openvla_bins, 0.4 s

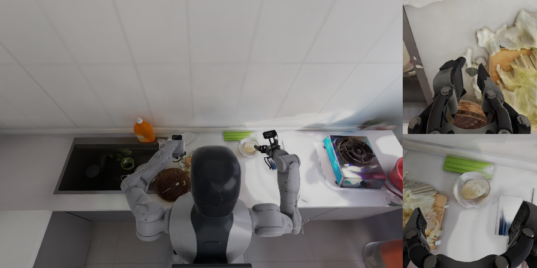R 380 59 1246, -21 -35 91, 97 -20 15, 121. L -149 149 1440, 0 30 95, 100 0 0, 15. Camera 1379, 0 -53 -85

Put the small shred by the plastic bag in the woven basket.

128 128 128 128 128 128 255 113 160 68 134 160 176 19
